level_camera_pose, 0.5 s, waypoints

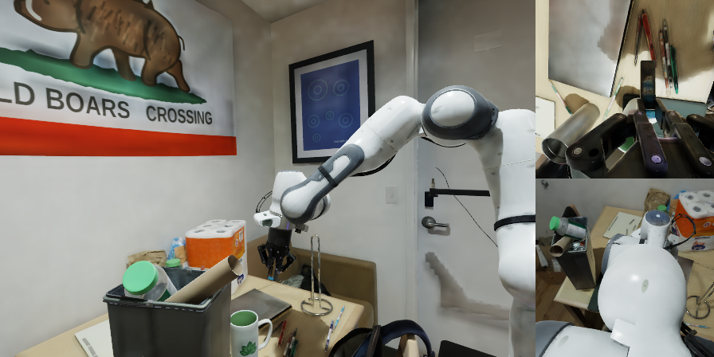R 6 356 827, -18 98 6, 85 19 -49, 18. Camera 602, 0 5 100, 100 3 0
R502589457482598506585519451018

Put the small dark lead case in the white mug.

R479586434463592485540501408000
